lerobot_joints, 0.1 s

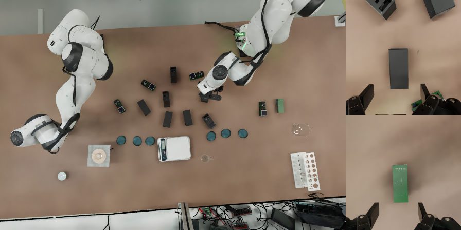R joints 50 53 -78 -122 57 111 153, 489 -699 107, -10 7 -99, 51 86 1, 69. L joints -85 1 35 -150 -1 149 -34, 291 197 110, -1 -1 -100, -26 -97 1, 77. Camera 584 -39 1525, -11 1 -99, 7 100 0
{"right_j1.pos": 50.5, "right_j2.pos": 53.1, "right_j3.pos": -78.0, "right_j4.pos": -122.0, "right_j5.pos": 57.5, "right_j6.pos": 110.6, "right_j7.pos": 152.9, "right_grip.pos": 79, "left_j1.pos": -85.1, "left_j2.pos": 0.5, "left_j3.pos": 35.0, "left_j4.pos": -149.9, "left_j5.pos": -1.2, "left_j6.pos": 149.3, "left_j7.pos": -33.5, "left_grip.pos": 88}

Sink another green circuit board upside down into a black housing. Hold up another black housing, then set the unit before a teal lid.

{"right_j1.pos": 53.2, "right_j2.pos": 54.4, "right_j3.pos": -77.3, "right_j4.pos": -126.3, "right_j5.pos": 60.9, "right_j6.pos": 113.0, "right_j7.pos": 150.7, "right_grip.pos": 78, "left_j1.pos": -84.3, "left_j2.pos": 8.4, "left_j3.pos": 33.1, "left_j4.pos": -148.5, "left_j5.pos": -8.7, "left_j6.pos": 154.4, "left_j7.pos": -27.5, "left_grip.pos": 88}
